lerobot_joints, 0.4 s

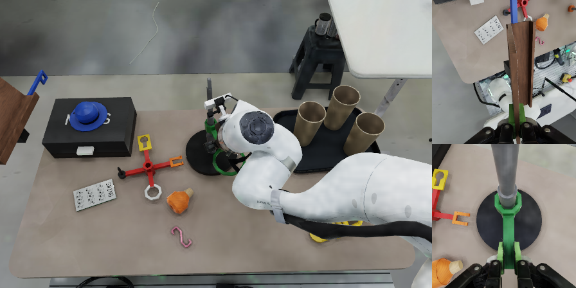R joints 9 3 28 -126 -22 156 32, 524 -22 166, 46 20 -86, 40 -91 0, 16. L joints 30 13 -8 -54 -19 43 21, 435 502 471, -30 -39 -87, -9 -90 44, 6. Camera -1 -8 982, 54 0 -84, -2 -100 -1
{"right_j1.pos": 8.9, "right_j2.pos": 3.0, "right_j3.pos": 28.2, "right_j4.pos": -125.8, "right_j5.pos": -21.7, "right_j6.pos": 156.3, "right_j7.pos": 32.1, "right_grip.pos": 18, "left_j1.pos": 30.0, "left_j2.pos": 12.8, "left_j3.pos": -8.4, "left_j4.pos": -54.5, "left_j5.pos": -18.7, "left_j6.pos": 43.1, "left_j7.pos": 20.9, "left_grip.pos": 7}

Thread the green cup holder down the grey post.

{"right_j1.pos": 9.4, "right_j2.pos": 4.8, "right_j3.pos": 27.4, "right_j4.pos": -126.2, "right_j5.pos": -25.1, "right_j6.pos": 158.2, "right_j7.pos": 35.0, "right_grip.pos": 0, "left_j1.pos": 30.0, "left_j2.pos": 12.8, "left_j3.pos": -8.4, "left_j4.pos": -54.5, "left_j5.pos": -18.7, "left_j6.pos": 43.1, "left_j7.pos": 20.9, "left_grip.pos": 0}
